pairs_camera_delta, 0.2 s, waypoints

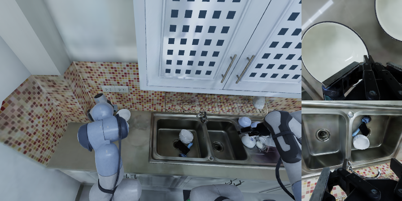R 590 215 855, -32 43 85, -95 -19 -26, 88. L -328 212 1222, 17 73 67, -80 -30 53, 4. Camera 1345, 0 -67 -74

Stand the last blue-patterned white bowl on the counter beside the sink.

R: position x=+1 y=+0 z=+0 rotation rx=+0.2 ry=+0.3 rz=+0.0 | L: position x=-14 y=+17 z=+23 rotation rx=-1.6 ry=+1.1 rz=+0.5 grip=-4
